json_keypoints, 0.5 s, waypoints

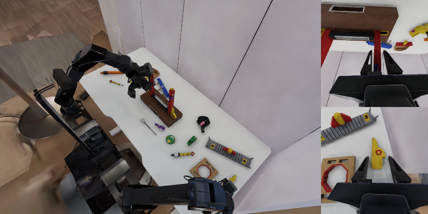R 364 -563 18, 84 -11 -53, -15 -99 -2, 56. L 412 84 135, 49 -4 -87, 0 100 -5, 33. Camera 30 -471 900, 37 43 -82, 76 -65 0
{"right": {"points": [262.7, -549.8, 81.2, 369.2, -525.7, 18.5, 358.0, -601.2, 17.0]}, "left": {"points": [353.5, 89.1, 239.2, 411.9, 111.0, 133.3, 412.1, 57.7, 135.8]}}

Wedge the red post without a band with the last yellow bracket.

{"right": {"points": [273.2, -550.7, 73.2, 379.3, -528.8, 10.1, 368.4, -600.9, 8.8]}, "left": {"points": [353.5, 89.1, 239.4, 411.9, 111.3, 133.5, 412.1, 57.3, 136.1]}}
